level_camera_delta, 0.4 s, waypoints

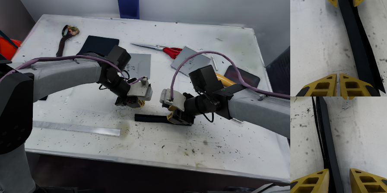R 92 548 231, -57 81 14, 23 0 97, 24. L -15 551 272, 63 75 -18, -25 -1 -97, 3. Camera 600, 0 88 48, 100 0 0

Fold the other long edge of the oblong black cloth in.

R503482495498502498501 L501493502499499500501
